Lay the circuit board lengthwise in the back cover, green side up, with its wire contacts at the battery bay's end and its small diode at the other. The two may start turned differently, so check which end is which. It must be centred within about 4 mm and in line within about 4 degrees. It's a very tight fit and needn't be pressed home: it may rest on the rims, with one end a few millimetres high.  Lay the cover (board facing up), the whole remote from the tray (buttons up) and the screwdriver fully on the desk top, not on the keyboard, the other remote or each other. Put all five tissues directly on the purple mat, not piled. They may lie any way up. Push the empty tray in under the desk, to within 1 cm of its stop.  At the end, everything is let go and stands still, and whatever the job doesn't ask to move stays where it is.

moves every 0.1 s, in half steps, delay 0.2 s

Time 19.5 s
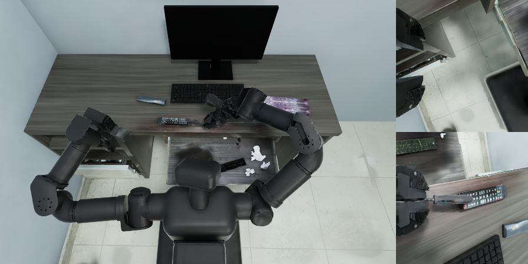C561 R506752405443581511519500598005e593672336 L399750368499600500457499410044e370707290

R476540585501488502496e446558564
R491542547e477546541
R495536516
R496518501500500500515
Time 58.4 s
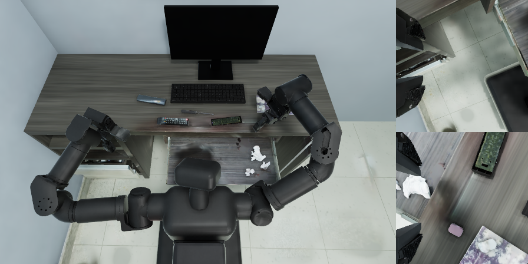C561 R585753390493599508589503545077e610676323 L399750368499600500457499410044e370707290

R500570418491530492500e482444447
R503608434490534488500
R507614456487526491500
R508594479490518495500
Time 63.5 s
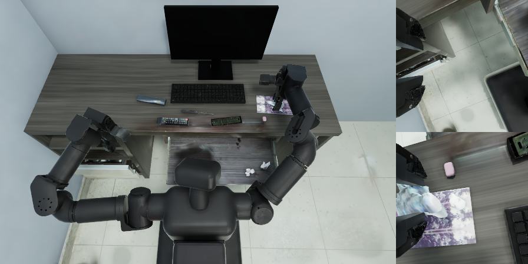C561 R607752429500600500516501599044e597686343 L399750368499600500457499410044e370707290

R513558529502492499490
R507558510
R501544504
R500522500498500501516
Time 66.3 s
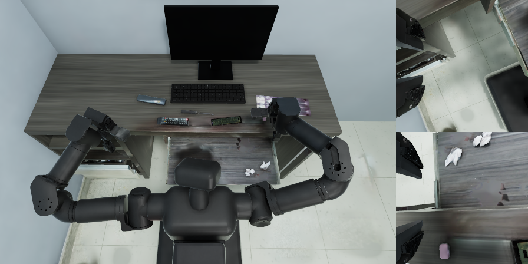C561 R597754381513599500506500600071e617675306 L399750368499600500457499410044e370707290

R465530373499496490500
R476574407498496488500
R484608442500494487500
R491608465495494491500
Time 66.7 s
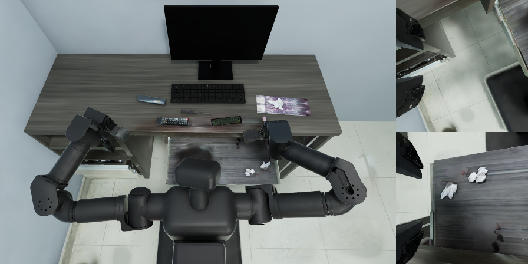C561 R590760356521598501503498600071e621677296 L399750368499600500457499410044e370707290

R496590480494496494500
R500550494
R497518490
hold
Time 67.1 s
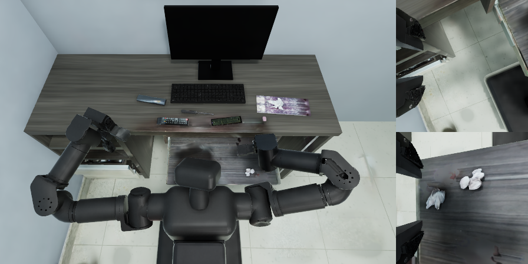C561 R589777352526597500500500600071e622681304 L399750368499600500457499410044e370707290

hold
hold
hold
R507520502
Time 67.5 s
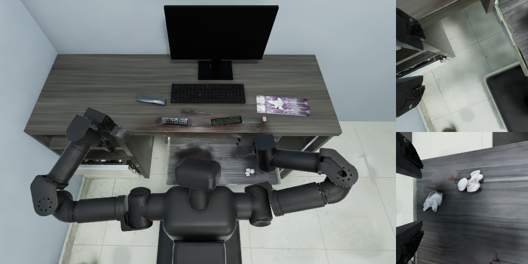C561 R589777352526597500500500600071e622682306 L399750368499600500457499410044e370707290

R512540505
R515556502
R516560499
R513548496
R511534495e497500509
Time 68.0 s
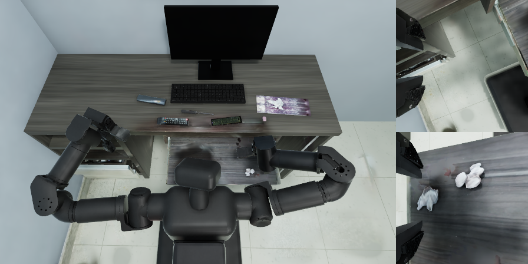C561 R591785353526597501500499600071e623684308 L399750368499600500457499410044e370707290

R506516498500500500460e493490504
R504502501500500500460
R501498502500500500460
R501498502500500500460
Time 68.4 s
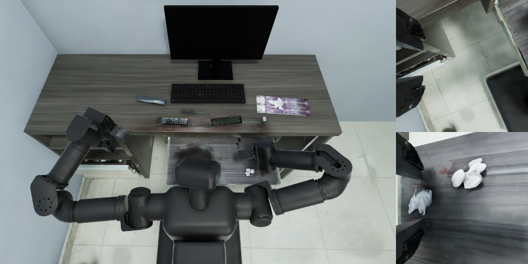C561 R593791352525597500500500600049e623686310 L399750368499600500457499410044e370707290

R500500500500500500460
R502500499500500500460
R500480500500500500460
R500460500
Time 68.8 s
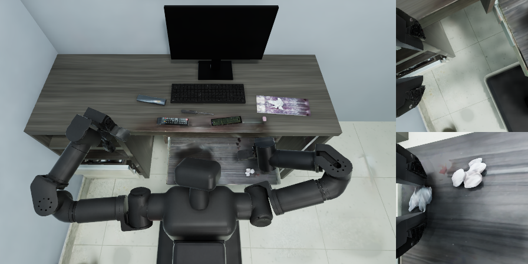C561 R593791352525597500500500600045e623685309 L399750368499600500457499410044e370707290

R499448504
R501448504
R501468504e490472480
R501490504e492484494
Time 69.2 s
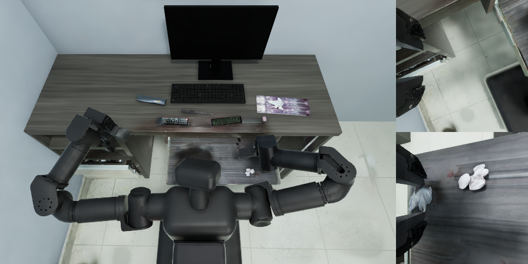C561 R592784352525597499500501600045e622681305 L399750368499600500457499410044e370707290

hold
hold
hold
hold
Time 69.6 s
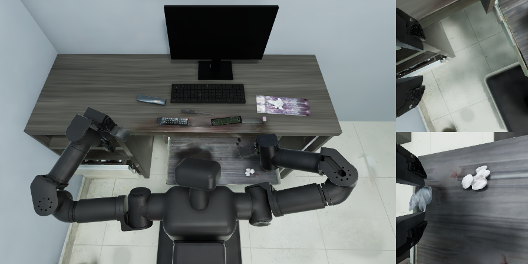C561 R593781352525597500500500600045e620678302 L399750368499600500457499410044e370707290

R504460505
R505422511
R526400553
R543402581
R562428607
R567456618
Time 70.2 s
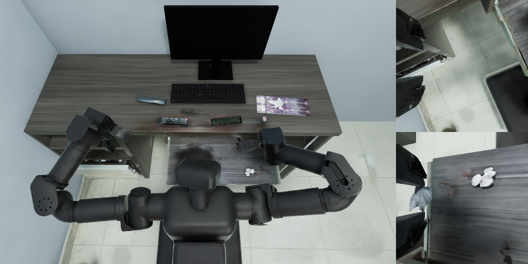C561 R595767358525597499499502600045e618672297 L399750368499600500457499410044e370707290

R570474619
R570474621
R570474621
R570474621
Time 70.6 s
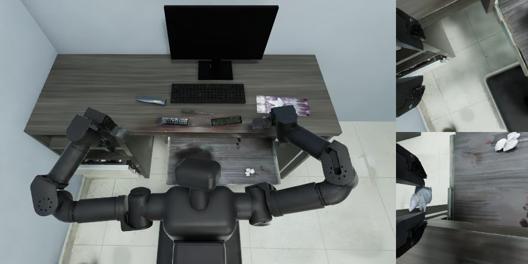C561 R608757381525597500499500600045e615671304 L399750368499600500457499410044e370707290

R570476621
R571476623
R566478614e467548598
R561480603e461558598
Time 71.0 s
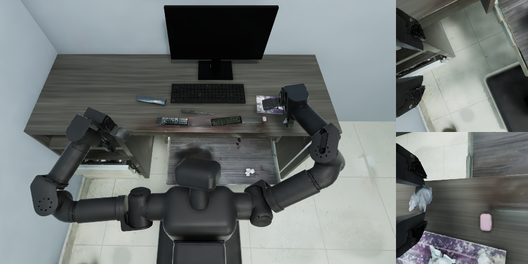C561 R621752405525597500499501600045e610675321 L399750368499600500457499410044e370707290

R549490585
R543498573
R530542545
R520580525
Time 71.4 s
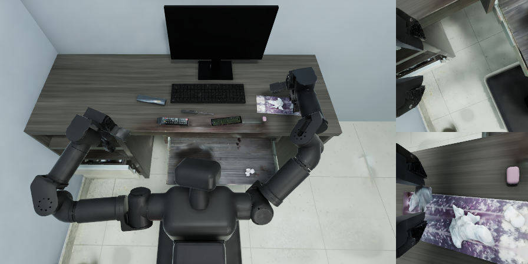C561 R633749426525597500499501600045e602686340 L399750368499600500457499410044e370707290

R508576506
R502550499
R501522498500502500515
R503508497500502500515
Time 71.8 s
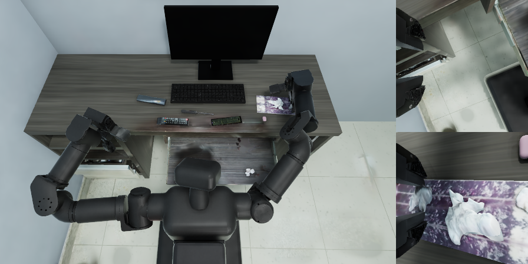C561 R635761429525597500500500600045e599694346 L399750368499600500457499410044e370707290

R504500499500500500513
R504500499500500500507
R503500497
hold
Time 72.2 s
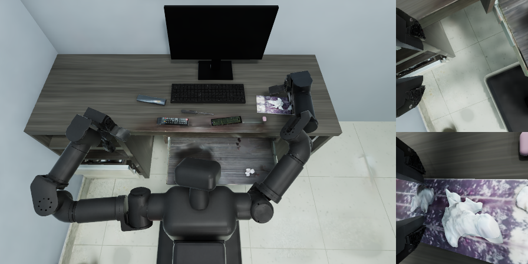C561 R635762429525597500500500600058e599694346 L399750368499600500457499410044e370707290

hold
hold
hold
R499468498
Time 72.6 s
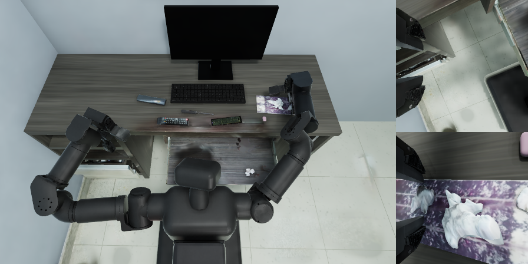C561 R635762429525597500500500600058e600693345 L399750368499600500457499410044e370707290

R497436497
R478424477502496499500
R457434457502494499500
R439468431500492500500
R430496421498490501500
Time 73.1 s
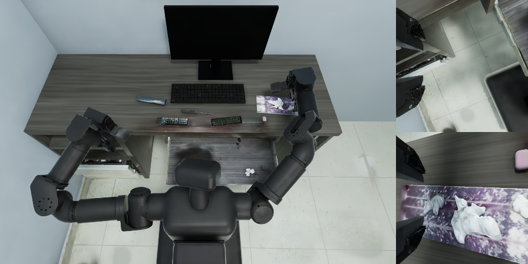C561 R633751425526597500500500600058e601687341 L399750368499600500457499410044e370707290

R419512406498488501500
R412512397498488501500
R407514393498486501500
R409516392500486500500e539496421
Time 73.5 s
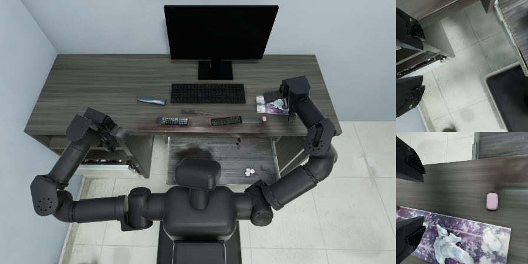C561 R618750406526597502494500600058e611676321 L399750368499600500457499410044e370707290

R410516389500486500500e537506428
R408516390498486501500
R410514391498486501500
R412514391500488500500
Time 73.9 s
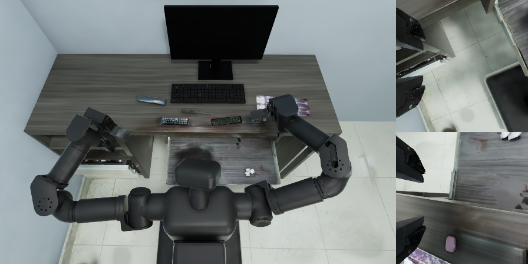C561 R600754385525597504486500599058e617674307 L399750368499600500457499410044e370707290

R412514391500488500500
R413514393500486500500
R414516395502486499500
R414520397501486498500
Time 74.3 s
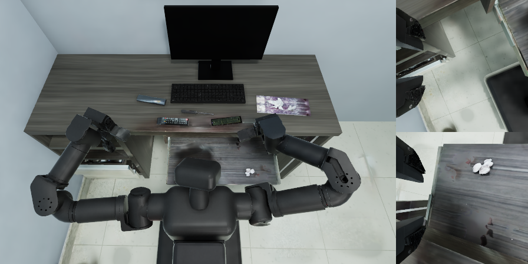C561 R585756366524597505480500598058e618674301 L399750368499600500457499410044e370707290

R427548411501484498500
R440572428501482498500
R465586454499484496500
R483586480499486496500
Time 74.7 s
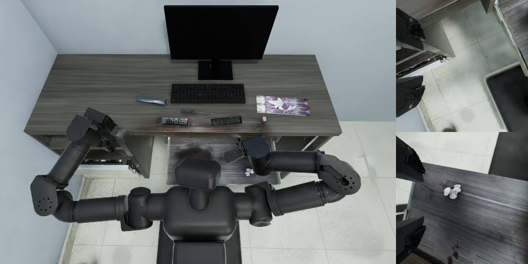C561 R569764347523597507473499596058e615672306 L399750368499600500457499410044e370707290

R494552487498494499500
R499518490
hold
hold
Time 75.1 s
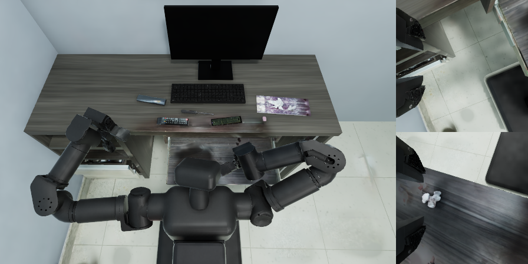C561 R566777342524597509466500594059e610673319 L399750368499600500457499410044e370707290

hold
R504502501495496506500
R507502504491492511500
R510506491490498509500e542518445 Le501496498
R507506488495502504500e504488472 Le501496498
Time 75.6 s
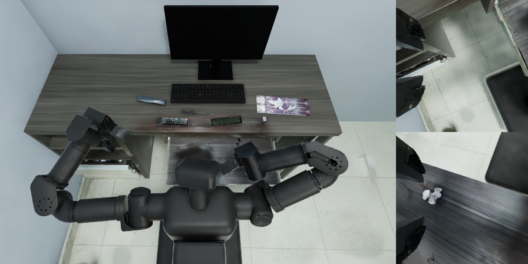C561 R566777344520598508463500593059e613674316 L399750368499600500457499410044e370706290

Re490478486 Le499498498
Re489478491 Le499500498
Re487478491 Le499500498
Re487478491 Le499500498
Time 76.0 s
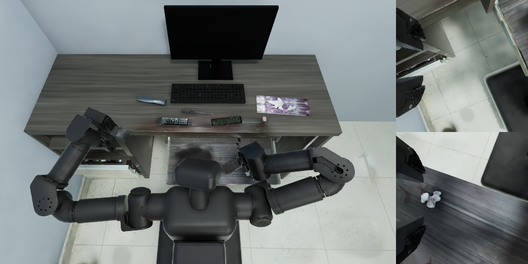C561 R566777342518598506463502593059e616674310 L399750368499600500457499410044e370706290

R503500503495496506500
R507500504490494514500
R510504499485494519500
R511506501486494521500
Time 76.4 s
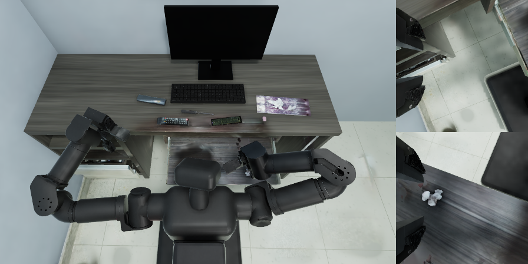C561 R567777344516599504460502592059e617674306 L399750368499600500457499410044e370706290

R511504503486494521500e526528440
R511504503487494521500e512512450
R517500507485492526500
R517500507482490531500
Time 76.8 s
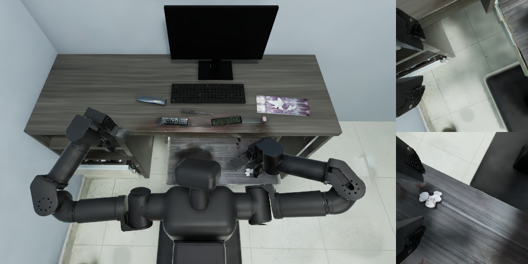C561 R569778344501600494453506588059e626685294 L399750368499600499457499410044e370706290

R519502515482490537500
R520502517481488541500
R522508516480486546500
R519512515479486548500
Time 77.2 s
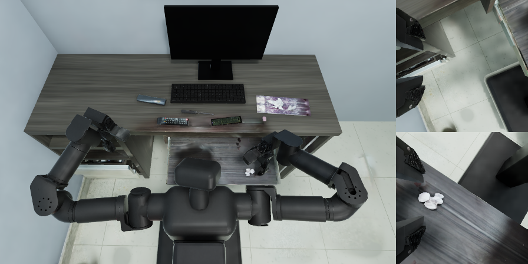C561 R572778345480596479442506581059e629693290 L399750368499600499457499410044e370706290

R500536500487494531500
R482558489496500514500
R473548481500500506500
R476534482
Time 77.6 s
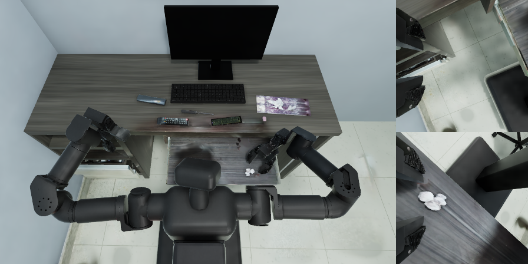C561 R573786346463588468436501577059e632705293 L399750368499600499457499410045e370706290

R487512491499502504460
R493500496499502504460
R496494501501502504460
R500496500501500502466
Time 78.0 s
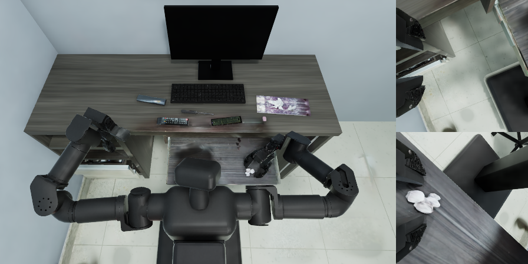C561 R570790343462587468436501577043e632707294 L399750368499600500457499410045e370706290

R498496499501500502473
R498494499501502502473
R498476499501502502473
R498456499
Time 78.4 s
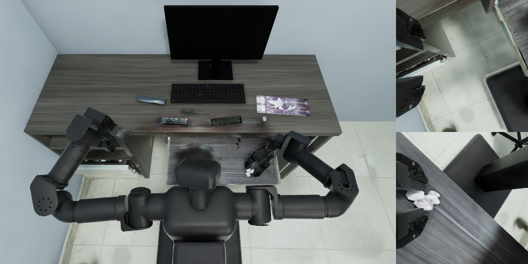C561 R570790344463587468436501576028e632706294 L399750368499600500457499410045e370706290

R499444502
R497442505
R497462505
R497482505
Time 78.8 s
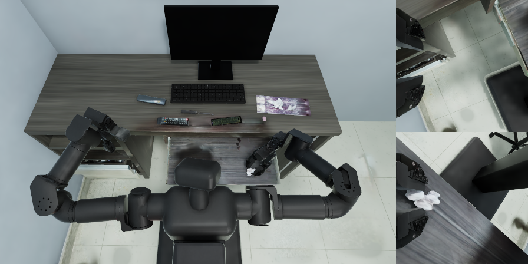C561 R571783343463587467436502577028e632702293 L399750368499600500457499410045e370706290

R496492501
R496492501
R496492501
R499496502
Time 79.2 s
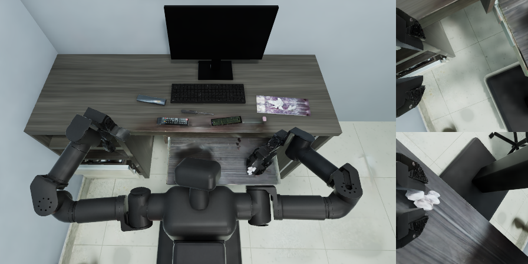C561 R571780343463587467436501577028e631700292 L399750368499600500457499410045e370706290

hold
hold
hold
hold
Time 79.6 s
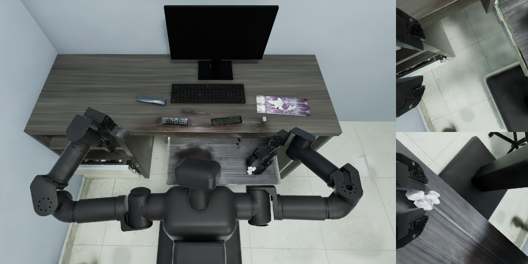C561 R570780343462587468436500577028e631698291 L399750368499600500457499410045e370706290

hold
R504464505501516496490
R507428508501532489490
R533412534503546482490
R552412555505556482490
R577438581506558486490
R589462592507554488490
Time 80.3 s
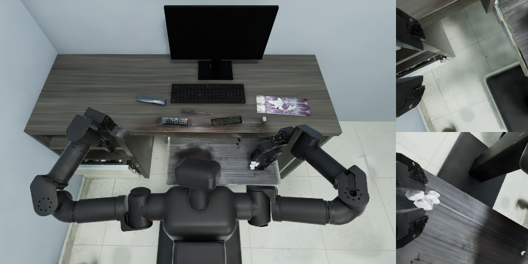C561 R574766348461589478458504591028e627686285 L399750368499600500457499410045e370706290

R594478597505554490490
R594480597504552493490
R594484597504552493490
R592484597504552493490
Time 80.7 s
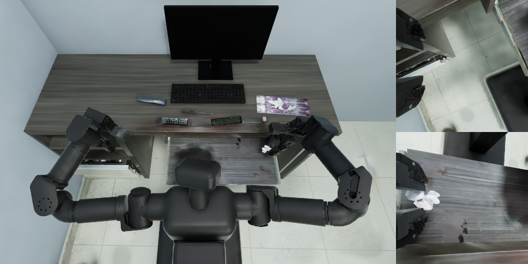C561 R594757368464593499501502600028e624680286 L399750368499600500457499410045e370706290

R590482598505552496490
R590484598504552499490
R592486597506552505490
R592484597507550508490
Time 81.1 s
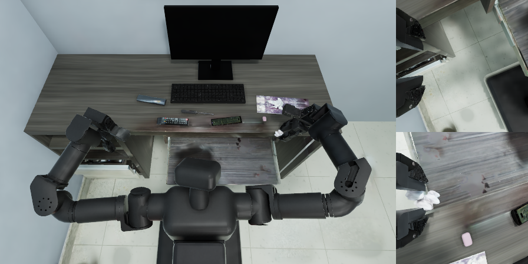C561 R610754386469594513533498594028e624680293 L399750368499600500457499410045e370706290

R596484596507550510490
R597484598507552510490
R596486596507552508490
R596488596507552508490
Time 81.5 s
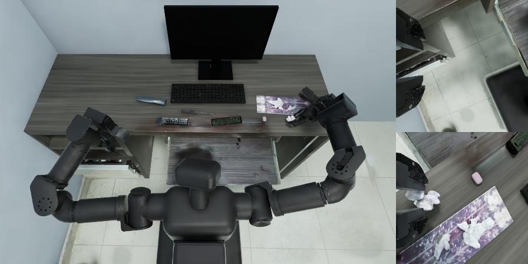C561 R630750408470591530568498573028e621683310 L399750368499600500457499410045e370706290

R589496586507546508490
R582504576506542506490
R553548544503528503490
R529588520500514500490
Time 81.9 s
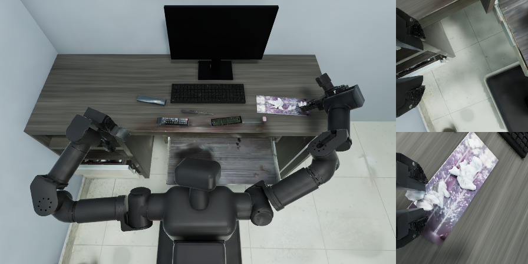C561 R647747426476587544588500548028e615688326 L399750368499600500457499410045e370706290

R509582501
R501554498
R498522501501500502515
R499510498501500502515
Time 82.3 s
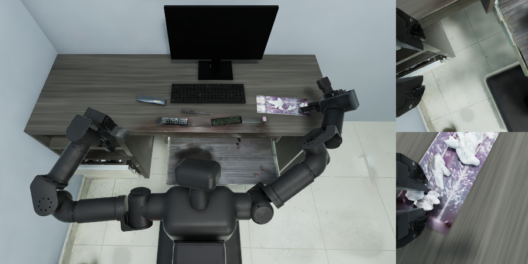C561 R651759429480587546591499542028e614695333 L399750368499600500457499410045e370706290

R499504498500500500513
R499504498498500501506
hold
hold
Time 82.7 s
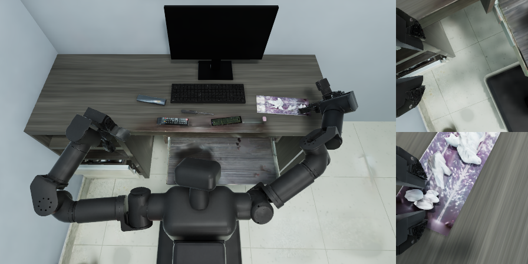C561 R651761429479586546591499542041e614696332 L399750368499600500457499410045e370706290

hold
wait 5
R498464499
R496430499502498499500
R470402492507476489500
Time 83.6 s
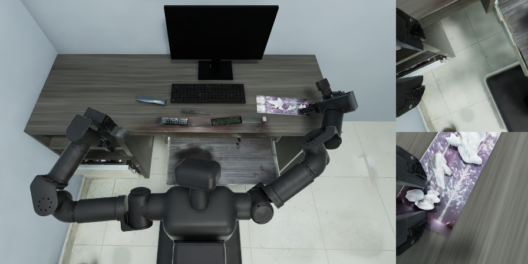C561 R651761428479587545591500542041e614695332 L399750368499600500457499410045e370706290

R445402477507456483500
R415436467512442484500
R405474462511436482500
R399506456509432481500
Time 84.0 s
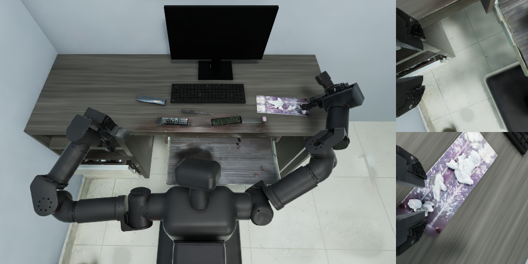C561 R643744425477587543580491560041e616687325 L399750368499600500457499410045e370706290

R396508461511432480500
R397514458511434480500e533524444
R399514458511434480500e528530454
R394510461511432482500
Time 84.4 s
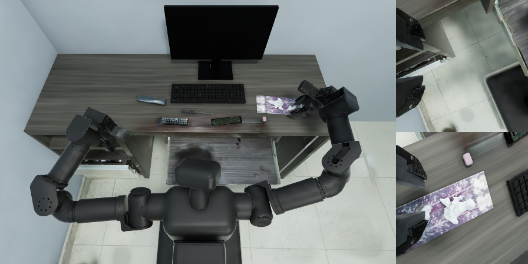C561 R623746416472589536537475590041e622685309 L399750368499600500457499410045e370706290

R398508460513432479500
R401514457511432480500
R401514457509432481500
R404516458510434478500
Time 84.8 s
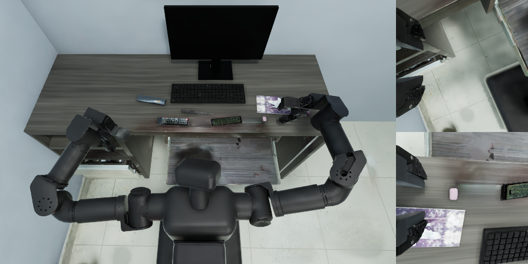C561 R606748409470590530493467594041e626689304 L399750368499600500457499410045e370706290

R404516458510434478500e499502509
R401514457510432478500e495496516
R402514459511432480500
R404516458510434478500
